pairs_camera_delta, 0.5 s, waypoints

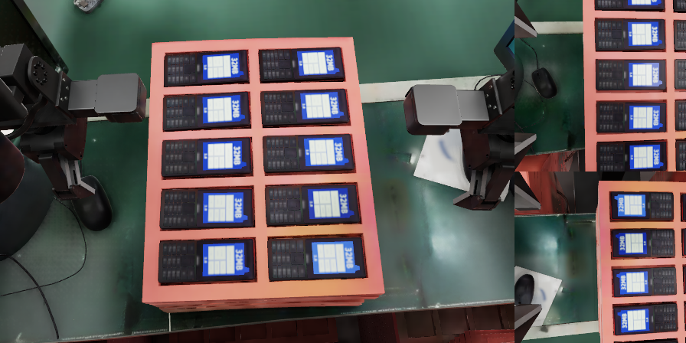R 252 -10 679, -17 33 93, -3 -94 33, 106. L -221 -21 705, 18 33 93, 2 94 -34, 106. Camera 914, 0 -34 -94

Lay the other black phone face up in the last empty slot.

R: position x=+0 y=+0 z=+0 rotation rx=+0.0 ry=+0.1 rz=+0.1 grip=+1 | L: position x=-8 y=-5 z=-9 rotation rx=+0.0 ry=-0.5 rz=-0.4 grip=+1
